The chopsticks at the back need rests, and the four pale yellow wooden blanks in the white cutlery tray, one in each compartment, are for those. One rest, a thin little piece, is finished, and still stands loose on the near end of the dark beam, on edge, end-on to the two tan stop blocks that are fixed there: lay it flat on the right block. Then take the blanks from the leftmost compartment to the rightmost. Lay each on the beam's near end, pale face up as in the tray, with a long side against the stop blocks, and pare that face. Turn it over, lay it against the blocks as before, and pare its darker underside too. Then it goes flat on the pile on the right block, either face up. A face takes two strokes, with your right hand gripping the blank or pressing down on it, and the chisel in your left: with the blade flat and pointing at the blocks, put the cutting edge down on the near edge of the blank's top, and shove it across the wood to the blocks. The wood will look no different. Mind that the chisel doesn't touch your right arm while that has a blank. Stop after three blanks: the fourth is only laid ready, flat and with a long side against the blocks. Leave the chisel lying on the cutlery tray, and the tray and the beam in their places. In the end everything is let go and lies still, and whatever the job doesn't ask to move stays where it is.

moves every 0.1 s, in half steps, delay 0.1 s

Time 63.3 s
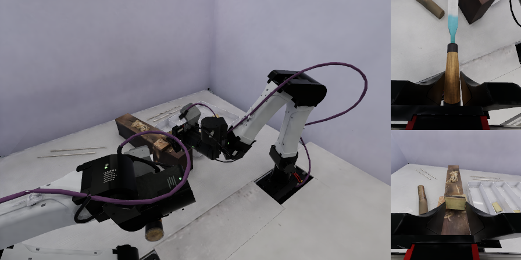C537 R478617406427503568568498573048 L474618330494570571596485522033

R506552474507480471490
R506552477507480471490
R506552477507480471490
R505548479505482472490
R502540479505482475490
R499530481504486481490
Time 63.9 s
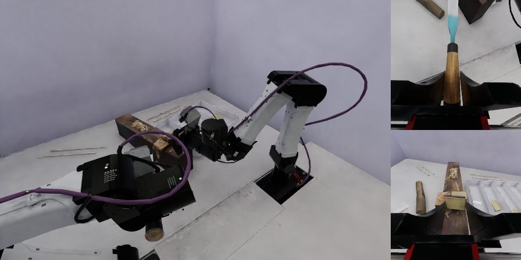C537 R479621406425506566566493575048 L474618330494570571596485522033

R500518486503490486490
R500508490502494492490
R502502496
R503496501
R501496502
